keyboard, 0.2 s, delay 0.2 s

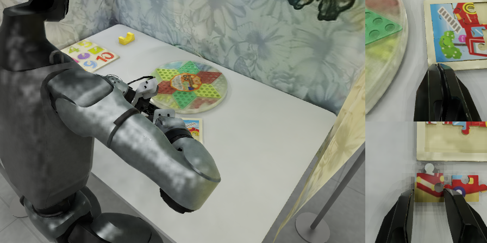R -41 557 462, 1 85 52, 100 1 -3, 28. L -55 565 602, 82 56 -10, -12 0 -99, 0. Camera 579, 0 70 72, 100 0 0

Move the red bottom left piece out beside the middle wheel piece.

R> d1 f4 x4 L> s1
